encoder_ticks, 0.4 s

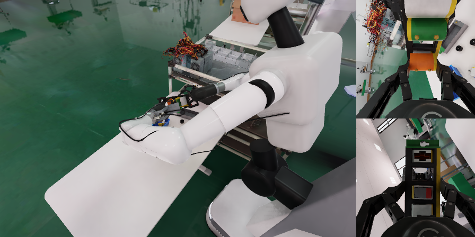R joints 49 -68 -41 60 -41 -52 99, 422 139 340, 32 95 -3, -54 15 -83, 64. L joints -65 31 47 -49 37 73 77, 464 181 320, 42 -81 -41, -54 14 -83, 48. Camera -136 689 997, 50 -49 -71, -69 -72 0
2605,1280,1581,2731,1583,1451,3172,64,1306,2402,2588,1489,2472,2883,2922,48

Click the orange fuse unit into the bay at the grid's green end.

2605,1280,1581,2731,1582,1451,3172,48,1314,2404,2588,1467,2472,2864,2915,32
